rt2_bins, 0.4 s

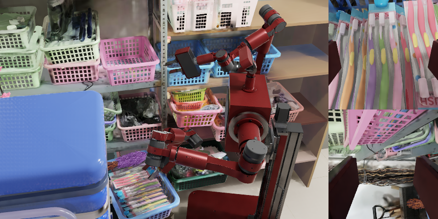R 403 -151 1144, 90 -17 -40, -42 -11 -90, 44. L 463 211 728, 61 40 -68, 54 -84 -1, 71. Camera 191 1491 2012, 12 -82 -56, -99 -14 0

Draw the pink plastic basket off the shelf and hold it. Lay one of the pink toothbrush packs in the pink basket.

0 131 122 124 127 128 119 134 128 128 128 128 128 128 60
